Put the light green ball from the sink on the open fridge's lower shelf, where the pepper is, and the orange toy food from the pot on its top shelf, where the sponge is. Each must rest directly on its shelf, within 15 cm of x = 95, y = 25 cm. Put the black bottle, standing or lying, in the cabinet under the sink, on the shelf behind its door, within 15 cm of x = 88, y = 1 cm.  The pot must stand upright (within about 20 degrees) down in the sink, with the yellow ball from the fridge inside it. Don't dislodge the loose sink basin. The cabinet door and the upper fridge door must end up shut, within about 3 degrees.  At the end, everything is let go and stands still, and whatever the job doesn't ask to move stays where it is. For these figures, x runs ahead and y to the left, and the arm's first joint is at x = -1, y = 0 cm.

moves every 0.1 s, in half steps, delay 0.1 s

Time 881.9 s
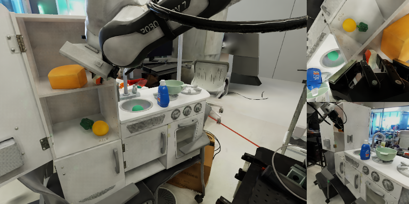C523 R448542402469578554412455514030e573477315

R483494503500494496490
R486494499498494497490
R487494498498494497490
R489494497498494497490
R491494496498494497490
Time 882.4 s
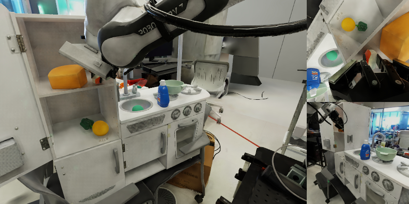C523 R447542403469578554412455514030e573479316

R491494496498494497490
R493494497
R495494499
R497494499
R500494500
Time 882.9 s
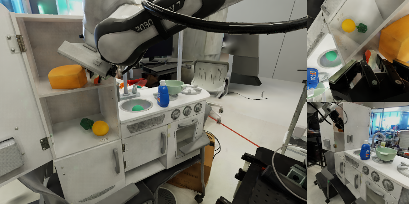C523 R446542402469579553410457512030e572480317

R500494500
R501494502
R503496501
R503496501
hold
